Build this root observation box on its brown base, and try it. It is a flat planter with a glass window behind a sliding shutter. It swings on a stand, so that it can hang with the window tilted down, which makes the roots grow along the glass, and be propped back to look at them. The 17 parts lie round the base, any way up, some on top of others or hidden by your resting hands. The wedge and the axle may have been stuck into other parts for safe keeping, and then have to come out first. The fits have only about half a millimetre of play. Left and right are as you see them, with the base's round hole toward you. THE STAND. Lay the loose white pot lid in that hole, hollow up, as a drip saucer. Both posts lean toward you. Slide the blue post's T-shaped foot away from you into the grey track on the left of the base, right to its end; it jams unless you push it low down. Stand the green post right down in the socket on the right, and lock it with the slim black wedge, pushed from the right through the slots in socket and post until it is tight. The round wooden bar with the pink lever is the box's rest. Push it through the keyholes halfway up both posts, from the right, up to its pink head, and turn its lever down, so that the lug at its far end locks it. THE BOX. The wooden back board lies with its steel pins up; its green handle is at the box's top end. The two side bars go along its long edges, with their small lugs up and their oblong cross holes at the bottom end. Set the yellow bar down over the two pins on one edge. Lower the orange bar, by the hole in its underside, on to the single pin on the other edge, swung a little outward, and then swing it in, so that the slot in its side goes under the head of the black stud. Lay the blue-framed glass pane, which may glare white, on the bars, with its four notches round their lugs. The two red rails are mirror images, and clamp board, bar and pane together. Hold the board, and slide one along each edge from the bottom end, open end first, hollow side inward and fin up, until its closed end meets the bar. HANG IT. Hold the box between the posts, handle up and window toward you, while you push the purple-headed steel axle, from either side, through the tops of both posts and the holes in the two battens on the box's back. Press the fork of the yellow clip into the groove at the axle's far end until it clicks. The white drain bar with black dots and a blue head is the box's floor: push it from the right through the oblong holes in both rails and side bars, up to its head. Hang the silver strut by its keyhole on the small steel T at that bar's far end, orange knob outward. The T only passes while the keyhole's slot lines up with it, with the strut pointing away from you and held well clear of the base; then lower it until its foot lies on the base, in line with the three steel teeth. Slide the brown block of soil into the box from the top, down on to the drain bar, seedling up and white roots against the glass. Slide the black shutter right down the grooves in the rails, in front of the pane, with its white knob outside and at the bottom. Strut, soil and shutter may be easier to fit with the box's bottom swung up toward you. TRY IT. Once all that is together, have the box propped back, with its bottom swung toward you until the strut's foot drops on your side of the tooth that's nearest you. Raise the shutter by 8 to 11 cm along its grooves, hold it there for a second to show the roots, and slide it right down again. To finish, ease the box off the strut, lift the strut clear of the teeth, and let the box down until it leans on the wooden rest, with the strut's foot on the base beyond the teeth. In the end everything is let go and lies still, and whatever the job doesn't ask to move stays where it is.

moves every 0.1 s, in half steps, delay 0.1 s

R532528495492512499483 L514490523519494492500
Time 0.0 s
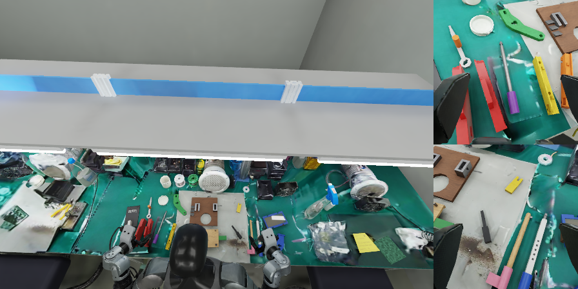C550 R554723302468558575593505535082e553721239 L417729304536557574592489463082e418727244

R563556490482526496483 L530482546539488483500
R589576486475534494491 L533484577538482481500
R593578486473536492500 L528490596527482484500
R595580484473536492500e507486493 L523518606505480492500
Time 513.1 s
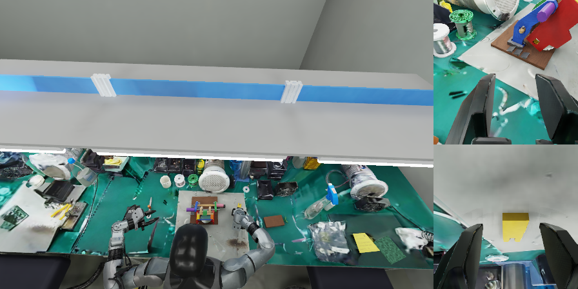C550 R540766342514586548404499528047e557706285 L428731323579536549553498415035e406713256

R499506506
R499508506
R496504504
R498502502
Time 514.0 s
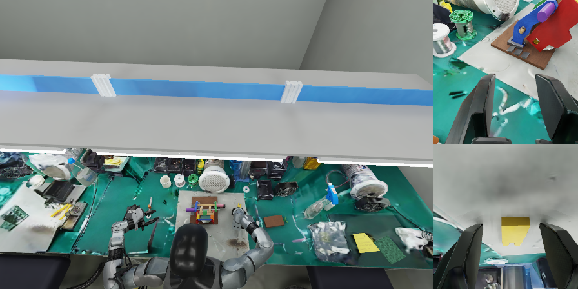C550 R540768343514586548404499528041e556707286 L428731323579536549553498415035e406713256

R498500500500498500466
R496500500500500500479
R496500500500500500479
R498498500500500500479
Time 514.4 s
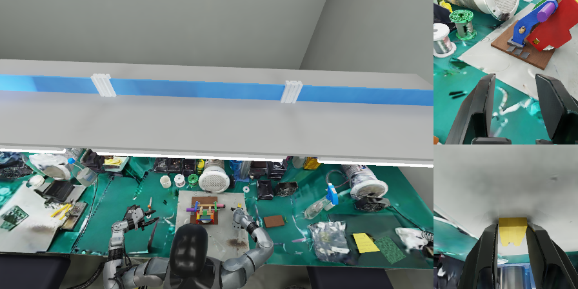C550 R540768343514586549404500528021e556706286 L428731323579536549553498415035e406713256

R496500500
R496500500
R496500500
R496500500
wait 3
R498480500
R500460500
R500446500
R498442500
R491418493498518518490
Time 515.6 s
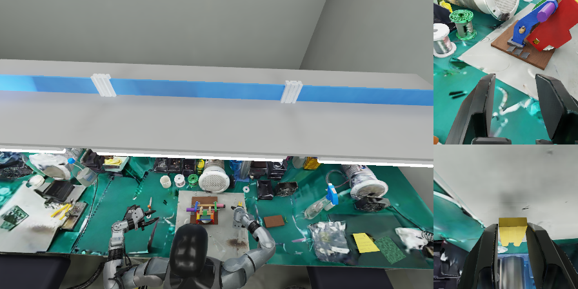C550 R540761344514586549404501527021e557703285 L428731323579536549553498415035e406713256

R486392483497536534490
R470386477494542549490
R456392476491540557490
R446408477485534560490
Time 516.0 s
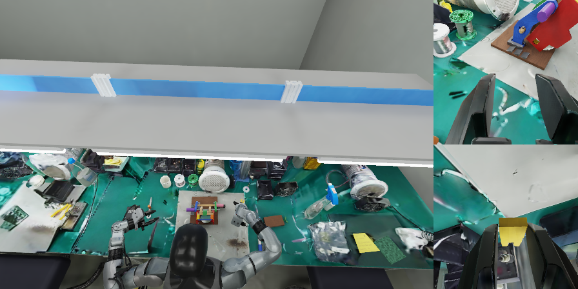C550 R540747341511588545410489542021e560696283 L428731323579536549553498415035e406713256

R442418475483532562490
R435434474477526562490
R435442472475524562490
R435452474471520563490
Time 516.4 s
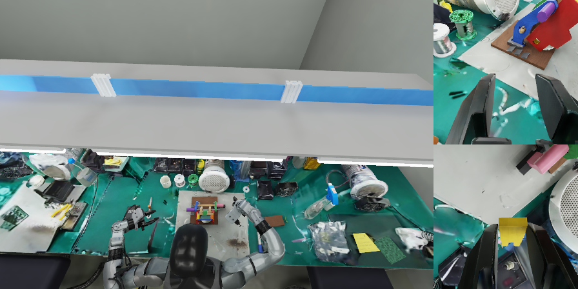C550 R529732337484592535430465562021e562692281 L428731323579536549553498415035e406713256

R435458474469520563490
R440466475467518561490
R440470477465518561490
R446472479465518561490e500502498
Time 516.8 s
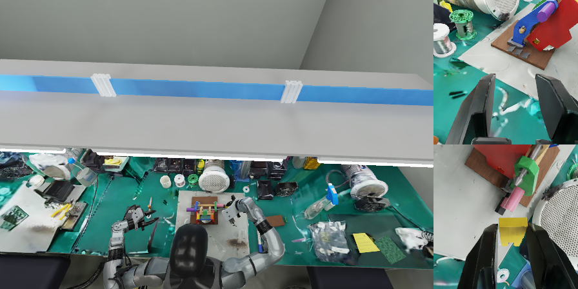C550 R519726333459588523449457574021e561692281 L428731323579536549553498415035e406713256

R450474480465518559490e502504496
R458478484465520559490
R461480487465522559490
R471478492467524559490
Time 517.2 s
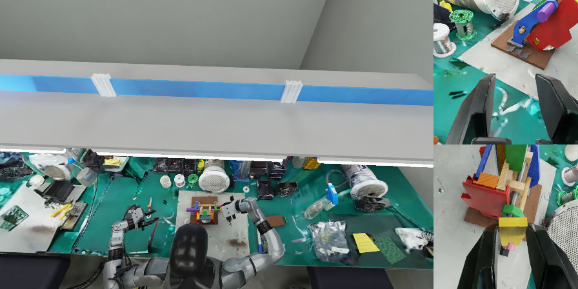C550 R510723329430571511475462589021e562694280 L428731323579536549553498415035e406713256

R478474496471526559490
R488478501483518540490
R492480503494508523490
R496484504501502510490
